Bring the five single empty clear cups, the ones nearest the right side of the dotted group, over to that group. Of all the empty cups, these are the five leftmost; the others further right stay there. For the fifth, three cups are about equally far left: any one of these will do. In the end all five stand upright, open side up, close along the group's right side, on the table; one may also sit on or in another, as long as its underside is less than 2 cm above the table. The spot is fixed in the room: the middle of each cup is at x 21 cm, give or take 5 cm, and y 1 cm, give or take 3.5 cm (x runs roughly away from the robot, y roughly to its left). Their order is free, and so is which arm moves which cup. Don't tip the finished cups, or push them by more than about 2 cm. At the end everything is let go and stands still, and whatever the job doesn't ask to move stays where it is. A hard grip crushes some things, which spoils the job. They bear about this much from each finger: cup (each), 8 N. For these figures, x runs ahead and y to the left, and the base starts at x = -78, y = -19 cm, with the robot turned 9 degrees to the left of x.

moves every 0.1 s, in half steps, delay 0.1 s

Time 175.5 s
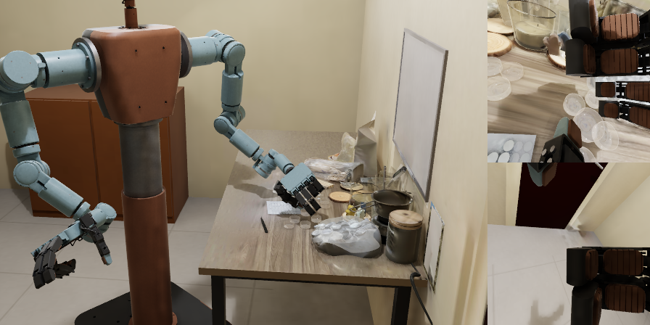C520 R409668513563570466557489582145e351636591 L562698671550585519556486418036e484641746 E549546

L504456570
L504452570500504498500
L504452570500506498500
L505464560
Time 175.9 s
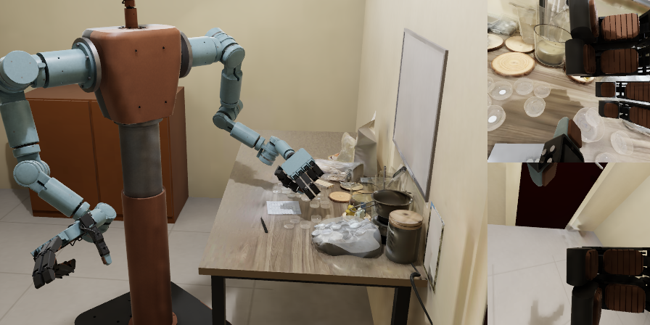C520 R409668513563570466557489582145e351636591 L563689685550584519555486418036e483640758 E549546

L503472548502504500500
L501484524
L502498506e498500498
Le496502492
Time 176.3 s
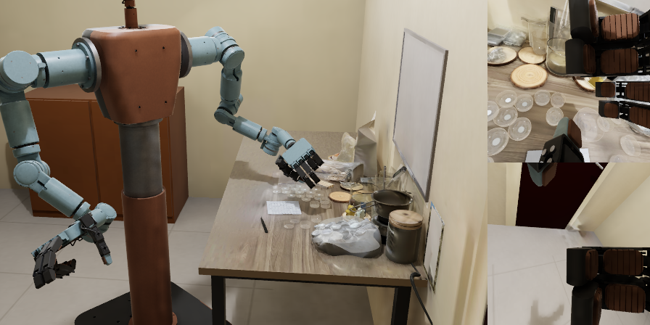C520 R409668513563570466557489582145e351636591 L564684693551584518553486416036e484638766 E549546

hold
hold
hold
L500508508
L500516514
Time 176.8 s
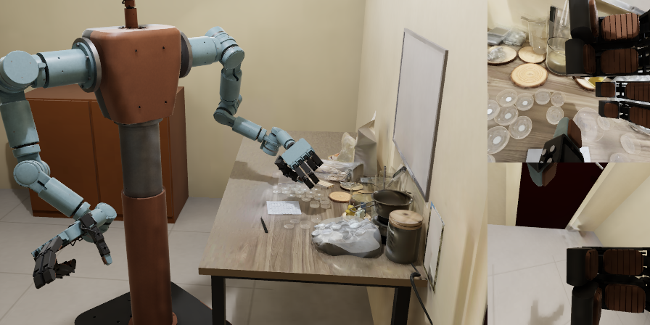C520 R409668513563570466557489582145e351636591 L564685694551584518553487416036e483638766 E549546

L502518514
L502518516
L502518516
L502518514
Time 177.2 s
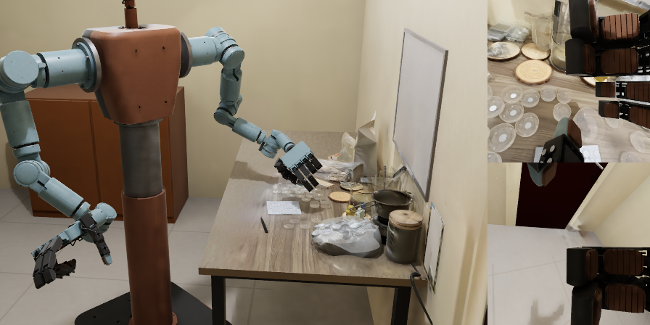C520 R409668513563570466557489582145e351636591 L564689697551584518553487416036e484638765 E549546

L502518514
L500518514
L500518514
L502520512
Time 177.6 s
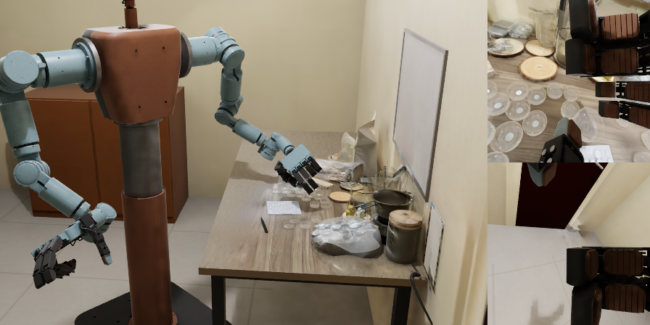C520 R409668513563570466557489582145e351636591 L564693700551584519553487416036e485638765 E549546

L502520512
L500520510
L500522508
L502522506
